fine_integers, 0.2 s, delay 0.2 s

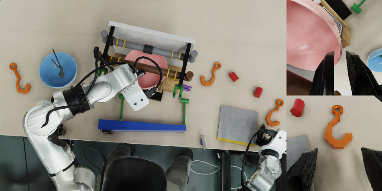R 255 -417 29, 82 -27 -51, -32 -95 -1, 57. L 314 77 204, 31 3 -95, -62 77 -17, 15. Camera 77 -5 940, 26 3 -97, 13 -99 0
25532,-41690,2905,25662,-4299,14648,5682,31368,7673,20406,-9703,26612,-1096,1546

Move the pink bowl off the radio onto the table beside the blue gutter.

25532,-41695,2906,25655,-4291,14673,5566,31634,7759,18945,-9704,26690,-985,1488
